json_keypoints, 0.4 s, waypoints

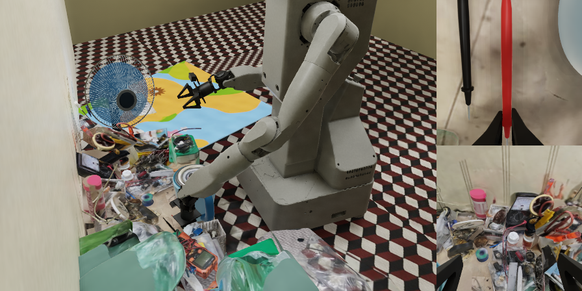R 441 -257 436, 93 -3 -36, -3 -100 2, 89. L 558 124 31, -1 -13 -99, -95 -30 4, 9. Camera 961 1543 1471, -30 -77 -56, -93 36 0
{"right": {"points": [329.4, -252.9, 479.5, 442.8, -201.9, 435.6, 439.9, -311.3, 437.3]}, "left": {"points": [558.7, 139.6, 150.2, 544.2, 120.2, 31.8, 571.5, 128.6, 30.5]}}

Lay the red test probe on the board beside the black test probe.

{"right": {"points": [330.4, -252.9, 481.6, 443.8, -202.1, 437.6, 440.9, -311.2, 439.3]}, "left": {"points": [573.2, 136.4, 158.9, 566.4, 115.9, 40.3, 590.0, 121.2, 40.5]}}
